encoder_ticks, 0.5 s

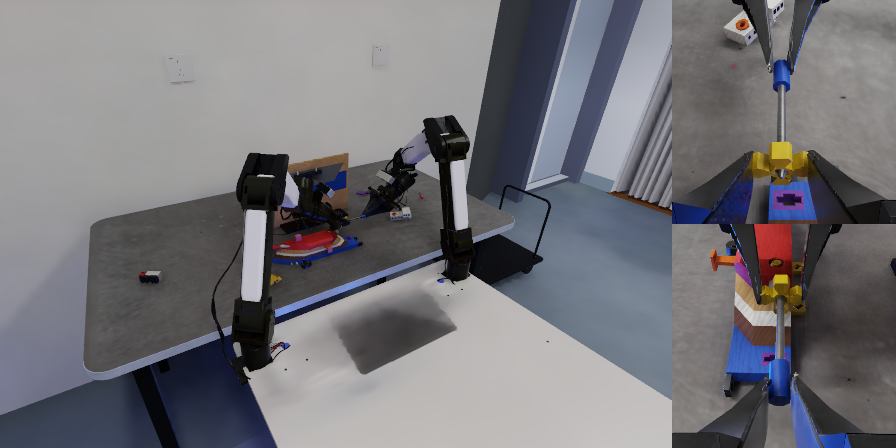R joints -8 107 69 -62 -60 -104, 316 -199 86, 0 86 -51, 100 -1 -2, 10. L joints -41 116 73 3 41 31, 317 -113 82, -1 -87 -49, -100 0 1, 27. Camera -577 430 666, 75 -43 -49, -50 -87 0
1959,3269,2828,1343,1367,860,10,1584,3367,2883,2083,2516,2399,27

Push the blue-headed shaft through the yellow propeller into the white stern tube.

1983,3254,2810,1388,1361,908,6,1584,3367,2883,2083,2517,2399,0
